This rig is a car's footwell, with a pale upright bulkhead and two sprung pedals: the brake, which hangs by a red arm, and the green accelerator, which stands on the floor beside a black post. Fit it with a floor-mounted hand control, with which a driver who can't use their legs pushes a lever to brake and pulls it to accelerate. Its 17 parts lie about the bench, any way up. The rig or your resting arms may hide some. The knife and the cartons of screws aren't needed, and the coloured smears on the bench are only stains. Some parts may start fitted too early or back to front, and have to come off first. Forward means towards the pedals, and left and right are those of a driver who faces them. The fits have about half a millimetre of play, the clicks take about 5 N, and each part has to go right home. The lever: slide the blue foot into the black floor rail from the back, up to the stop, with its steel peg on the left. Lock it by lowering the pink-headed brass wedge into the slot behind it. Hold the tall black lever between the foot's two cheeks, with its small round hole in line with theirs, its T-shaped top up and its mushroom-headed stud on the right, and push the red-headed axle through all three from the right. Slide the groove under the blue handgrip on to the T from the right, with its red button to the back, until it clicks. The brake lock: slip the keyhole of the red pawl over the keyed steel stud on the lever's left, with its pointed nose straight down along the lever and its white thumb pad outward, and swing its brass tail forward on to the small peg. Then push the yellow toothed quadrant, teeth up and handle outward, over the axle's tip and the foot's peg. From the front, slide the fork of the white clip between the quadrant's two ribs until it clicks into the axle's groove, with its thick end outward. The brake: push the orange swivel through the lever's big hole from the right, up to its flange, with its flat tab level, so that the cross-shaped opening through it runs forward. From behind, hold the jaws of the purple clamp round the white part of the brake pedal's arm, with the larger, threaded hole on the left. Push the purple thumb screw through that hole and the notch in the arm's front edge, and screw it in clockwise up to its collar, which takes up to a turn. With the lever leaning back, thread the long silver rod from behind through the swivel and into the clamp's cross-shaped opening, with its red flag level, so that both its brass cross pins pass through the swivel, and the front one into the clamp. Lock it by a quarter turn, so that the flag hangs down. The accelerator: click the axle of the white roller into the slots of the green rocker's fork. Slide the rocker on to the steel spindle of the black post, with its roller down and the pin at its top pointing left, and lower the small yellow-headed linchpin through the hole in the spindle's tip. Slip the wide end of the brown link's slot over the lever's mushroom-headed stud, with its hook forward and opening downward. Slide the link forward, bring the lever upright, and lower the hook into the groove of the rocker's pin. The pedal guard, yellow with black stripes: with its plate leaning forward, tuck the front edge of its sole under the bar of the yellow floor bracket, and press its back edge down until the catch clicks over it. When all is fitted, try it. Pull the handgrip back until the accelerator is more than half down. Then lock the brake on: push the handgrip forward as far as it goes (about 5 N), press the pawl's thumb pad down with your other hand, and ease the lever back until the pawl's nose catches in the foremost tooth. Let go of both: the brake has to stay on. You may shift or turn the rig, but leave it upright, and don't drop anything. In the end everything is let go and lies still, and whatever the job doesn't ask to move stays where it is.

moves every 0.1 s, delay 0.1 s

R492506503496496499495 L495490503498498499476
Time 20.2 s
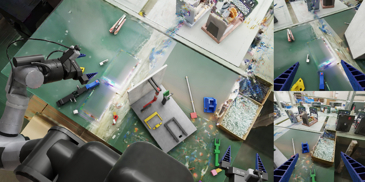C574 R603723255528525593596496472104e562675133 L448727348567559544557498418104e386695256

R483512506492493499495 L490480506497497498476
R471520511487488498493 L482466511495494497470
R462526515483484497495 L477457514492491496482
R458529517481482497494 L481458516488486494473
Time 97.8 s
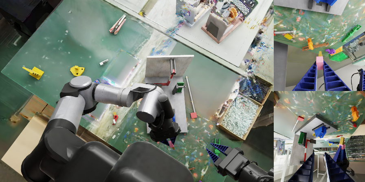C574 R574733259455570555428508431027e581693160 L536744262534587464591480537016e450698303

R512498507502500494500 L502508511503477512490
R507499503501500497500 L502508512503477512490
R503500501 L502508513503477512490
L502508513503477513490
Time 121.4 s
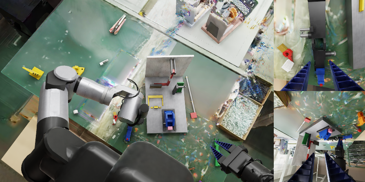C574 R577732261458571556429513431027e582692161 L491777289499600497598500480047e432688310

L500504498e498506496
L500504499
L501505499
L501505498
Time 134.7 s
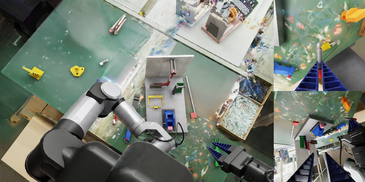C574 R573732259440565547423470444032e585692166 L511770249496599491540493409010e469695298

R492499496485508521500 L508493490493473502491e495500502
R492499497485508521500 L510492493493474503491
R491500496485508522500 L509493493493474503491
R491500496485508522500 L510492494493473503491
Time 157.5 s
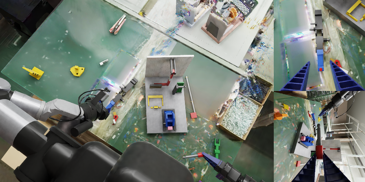C574 R565737251422523558488403523017e579695161 L461762309541579546574501433050e385663289

L496503494503500496500
L498505499503500497500
L500506501503499498500
L500504500
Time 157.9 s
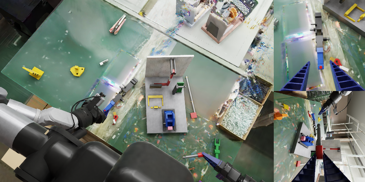C574 R565737251422523558488403523017e579695161 L461763308545574550574500433050e382664285

hold
hold
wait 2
L504508506
L509516511
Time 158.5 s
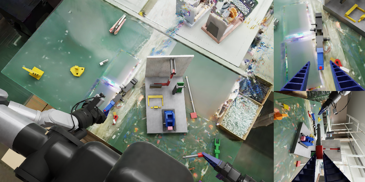C574 R565737251422523558488403523017e579695161 L461765308544574550575500434050e383668284

L513518515
L512517514500501500500
L507510509
L506509508
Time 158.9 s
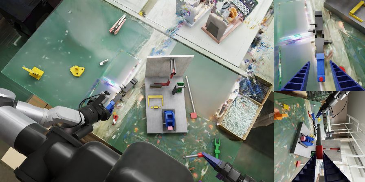C574 R565737251422523558488403523017e579695161 L465771313545574550574500433050e385674285

L507511508
L507509508500500501500
L504505504
L505504504
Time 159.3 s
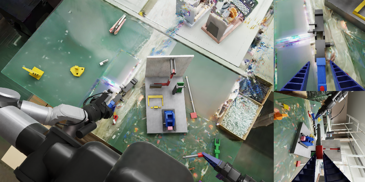C574 R565737251422523558488403523017e579695161 L467775315544575550574501433050e387678286

L504505505
L504505505
L503504503
L503502502
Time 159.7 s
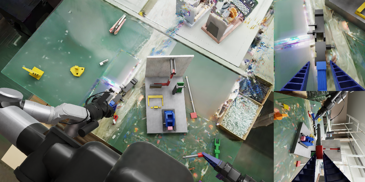C574 R565737251422523558488403523017e579695161 L468777317544575550575501433050e388680286

L503502502
L503503502
L503503502
L503503503
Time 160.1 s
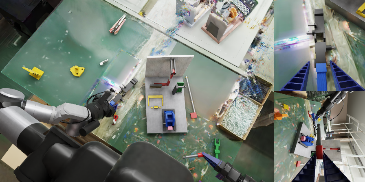C574 R565737251422523558488403523017e579695161 L469778317544575550575501433050e389681286

L502501502500501499460
L501500501500501499460
L500500501500500500464
L500500501500500501475
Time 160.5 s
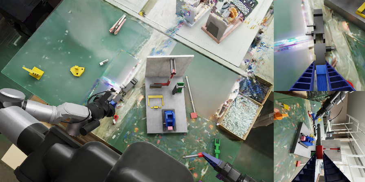C574 R565737251422523558488403523017e579695161 L470779318545575549574500433026e389681286

L499500501500500500475
L500500501500500500475
hold
hold
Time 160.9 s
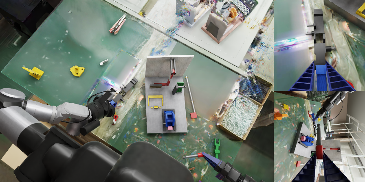C574 R565737251422523558488403523017e579695161 L470779318545575549574500433026e389681287

hold
hold
R500506510497501500490 L500489500
R501512519493502500490 L501478499
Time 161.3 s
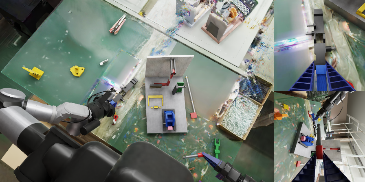C574 R565738252423525558488404525017e580696163 L469778318544575549574500433026e389680288

R502519532489502501490 L508467498498497500490
R503524542487503501490 L514461497497493500490
R503526548486504500490 L527455492494488501490
R503528548484504500490 L534454487490483502490
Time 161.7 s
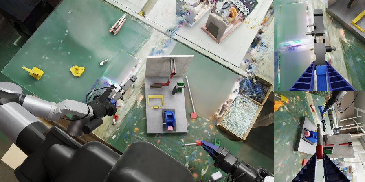C574 R567748268425534556491410543017e583698176 L471765315534580549583500444026e394680292

R503528548484503501490 L543452485489482501490e546543519
R503528548485503501490 L543454486488482501490e563545521
R502524542487503500490 L544456487486482501490
R501520536488503500490 L543456489486483501490
